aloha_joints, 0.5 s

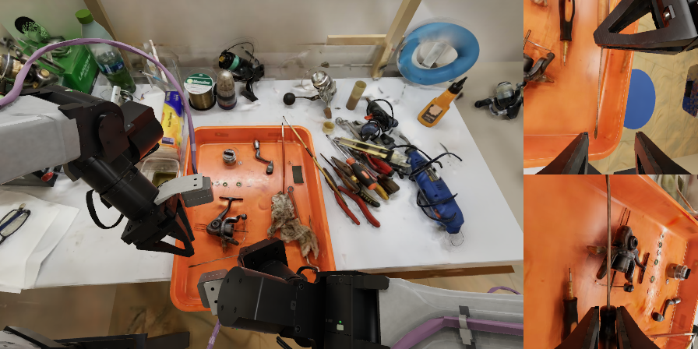R joints 78 89 43 -10 27 -39, 150 21 93, 54 39 -74, 75 18 64, 11. L joints -23 96 63 -73 42 53, 166 116 139, -45 -53 -72, -78 -15 60, 30. Camera 55 13 567, 47 -5 -88, -6 -100 3
[-0.408, 1.668, 1.096, -1.279, 0.733, 0.933, 0.34, 1.355, 1.558, 0.756, -0.179, 0.466, -0.688, 0.12]

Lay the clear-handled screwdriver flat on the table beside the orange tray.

[-0.408, 1.668, 1.096, -1.279, 0.733, 0.933, 0.34, 1.362, 1.561, 0.782, -0.119, 0.500, -0.699, 0.00]
